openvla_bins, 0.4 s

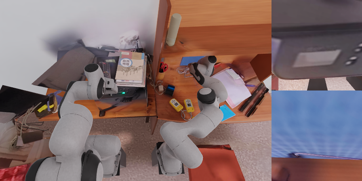R 589 -236 1410, -2 3 100, 100 -7 2, 75. L -213 26 965, 2 50 87, 100 -2 -1, 78. Camera 1153, -2 -49 -87

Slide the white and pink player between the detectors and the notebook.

119 140 122 124 128 126 255 128 128 128 128 128 128 254
